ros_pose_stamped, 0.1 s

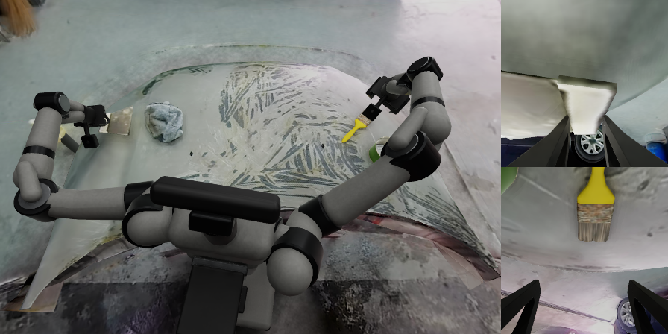R 599 -435 1091, 30 -18 -94, 57 82 3, 75. L 411 551 997, 42 4 -91, -24 97 -7, 28. Base. Camera -62 -57 1797, 43 5 -90, 16 -99 3
right_pose: {position: {x: 0.5992, y: -0.4348, z: 1.0913}, orientation: {x: 0.299, y: 0.937, z: -0.039, w: 0.174}}
right_gripper: {position: 0.0747}
left_pose: {position: {x: 0.4108, y: 0.5505, z: 0.9970}, orientation: {x: -0.128, y: 0.968, z: -0.010, w: 0.216}}
left_gripper: {position: 0.0277}
base: {forward: 0.0000, left: 0.0000, turn_left: 0.000}

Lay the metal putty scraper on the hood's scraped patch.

right_pose: {position: {x: 0.5993, y: -0.4348, z: 1.0914}, orientation: {x: 0.299, y: 0.937, z: -0.039, w: 0.174}}
right_gripper: {position: 0.0748}
left_pose: {position: {x: 0.4037, y: 0.5480, z: 1.0425}, orientation: {x: -0.128, y: 0.968, z: -0.007, w: 0.215}}
left_gripper: {position: 0.0000}
